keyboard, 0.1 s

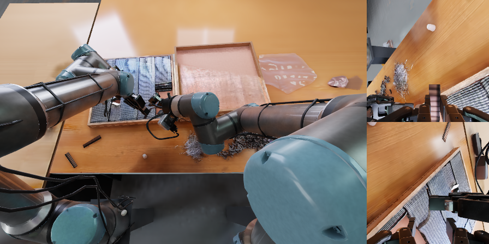R -124 674 372, -60 71 37, -61 -70 36, 49. L -171 699 370, 60 71 -36, -61 70 36, 18. Camera 787, -1 91 42, 100 2 0

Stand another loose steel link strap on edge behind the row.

R> a2 f2 w1 x1 L> d2 r2 s1 x17
